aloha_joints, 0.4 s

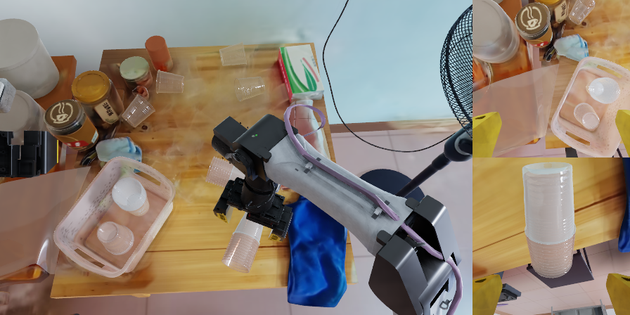R joints 45 121 104 -83 -18 65, 222 -10 110, -32 11 -94, -35 -94 1, 83. L joints 13 78 98 -82 5 12, 281 358 307, 47 1 -89, -1 -100 -1, 94. Camera 45 10 795, 43 1 -90, 3 -100 0
[0.221, 1.359, 1.702, -1.438, 0.092, 0.211, 1.00, 0.793, 2.106, 1.818, -1.440, -0.309, 1.133, 0.88]

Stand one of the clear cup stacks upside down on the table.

[0.221, 1.359, 1.702, -1.438, 0.092, 0.211, 1.00, 0.808, 2.147, 1.670, -1.267, -0.352, 1.149, 0.87]
